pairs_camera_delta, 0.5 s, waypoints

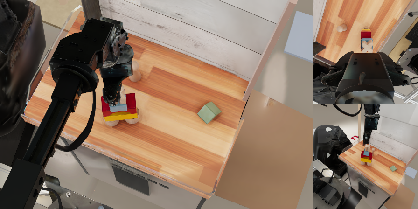R -71 -36 741, 0 33 94, 10 94 -33, 46. Camera 867, 0 -34 -94

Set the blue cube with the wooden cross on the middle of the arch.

done
